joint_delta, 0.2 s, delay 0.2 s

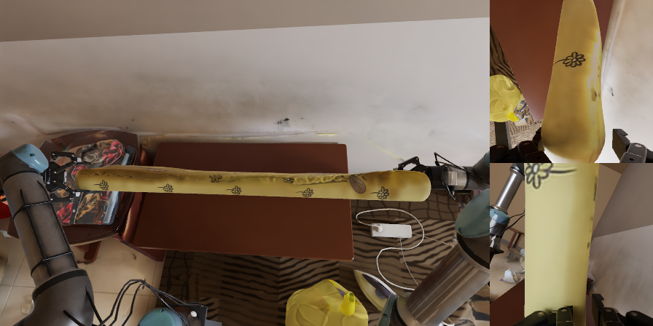R joints 60 -62 100 -38 -31 -26, 507 -278 694, 0 100 0, 90 0 44, 25. L joints 129 -88 85 -66 -139 -210, 379 624 905, 30 -73 -61, 90 0 44, 75. Camera 19 20 1687, 46 16 -87, 9 -99 -13

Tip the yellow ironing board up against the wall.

R510519465522513528476 L473534447507508451461
